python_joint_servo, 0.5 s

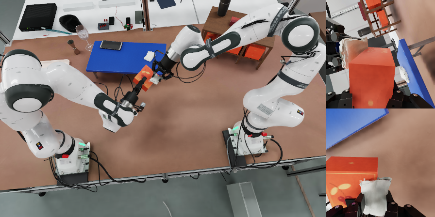R joints -35 29 88 -135 -2 157 81, 309 -15 240, -15 54 -83, -55 -74 -39, 37. L joints -59 11 -13 -155 143 100 -59, 318 60 217, 82 -57 -1, 19 30 -93, 50. Camera -320 -10 1136, 43 -3 -90, -10 -99 -2
right.servo_j([-0.608, 0.514, 1.528, -2.356, -0.040, 2.742, 1.409])
right.gripper.move(0.037)
left.servo_j([-1.032, 0.194, -0.226, -2.704, 2.487, 1.750, -1.029])
left.gripper.move(0.050)

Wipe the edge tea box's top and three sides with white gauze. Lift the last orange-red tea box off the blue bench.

right.servo_j([-0.631, 0.475, 1.548, -2.378, -0.008, 2.748, 1.385])
right.gripper.move(0.000)
left.servo_j([-1.032, 0.192, -0.230, -2.704, 2.478, 1.751, -1.036])
left.gripper.move(0.011)
